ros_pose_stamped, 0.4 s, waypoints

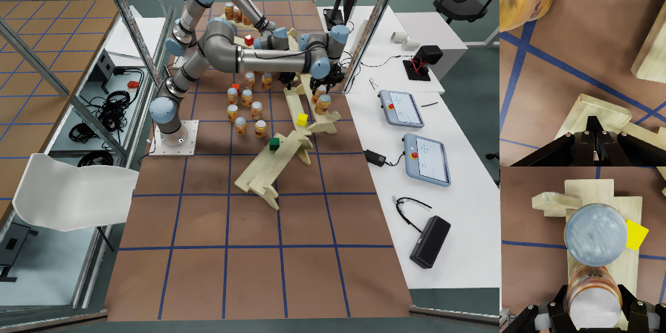R 795 -222 190, 0 0 -100, -99 -12 0, 65. L 669 -29 58, 26 -39 -88, 84 54 1, 0. Camera 428 -1130 1005, -1 49 -87, 100 0 -1
right_pose: {position: {x: 0.7946, y: -0.2217, z: 0.1903}, orientation: {x: 0.749, y: -0.663, z: 0.000, w: 0.001}}
right_gripper: {position: 0.0646}
left_pose: {position: {x: 0.6689, y: -0.0291, z: 0.0577}, orientation: {x: 0.468, y: 0.850, z: -0.113, w: 0.213}}
left_gripper: {position: 0.0001}

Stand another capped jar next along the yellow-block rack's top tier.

right_pose: {position: {x: 0.7930, y: -0.1640, z: 0.2750}, orientation: {x: 0.749, y: -0.663, z: -0.001, w: 0.001}}
right_gripper: {position: 0.0884}
left_pose: {position: {x: 0.6678, y: -0.0282, z: 0.0558}, orientation: {x: 0.468, y: 0.851, z: -0.113, w: 0.210}}
left_gripper: {position: 0.0003}
